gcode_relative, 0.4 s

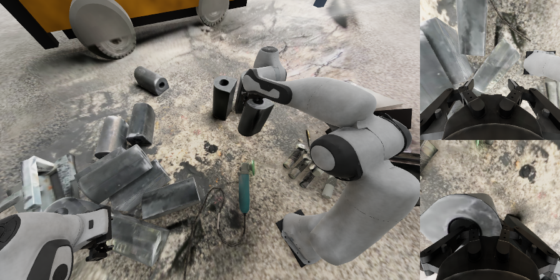R 696 -444 262, 3 1 -100, 46 89 2, 43. L 323 381 294, -4 2 -100, -100 1 4, 85. Camera 211 25 911, 46 -19 -87, -40 -92 -1

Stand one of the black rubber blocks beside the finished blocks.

T1 G91 G1 X8.6 Y4.4 Z4.5 A-0.4 B1.6 C-0.3 S3.4
